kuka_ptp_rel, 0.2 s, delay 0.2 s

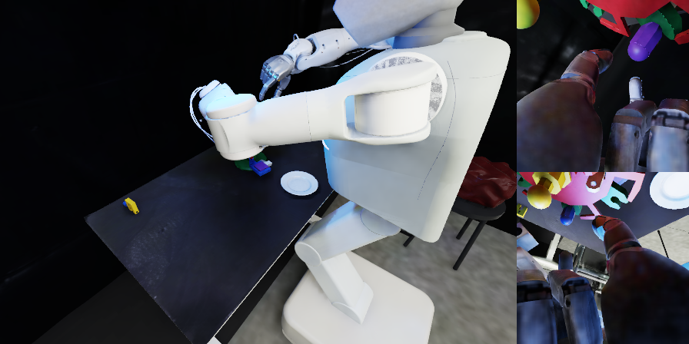R joints 112 -45 -25 93 -107 -23 35, 456 -29 288, 21 46 -86, -21 -84 -50, 40, tips -50 -69 202, -48 -120 202, -26 -75 100, -5 -78 93, 13 -85 83. L joints 83 -30 3 66 -68 6 -3, 603 2 227, 0 -70 -72, 100 0 1, 33, tips -45 75 197, -44 116 197, -25 77 99, -4 79 94, 15 84 84. Camera -80 660 622, 51 -60 -62, -77 -64 0

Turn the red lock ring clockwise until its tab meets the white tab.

R: PTP_REL {A1 5.06, A2 7.90, A3 -8.28, A4 -3.19, A5 -9.67, A6 -10.41, A7 1.01}
R: GRIP(43.0)
L: GRIP(34.5)
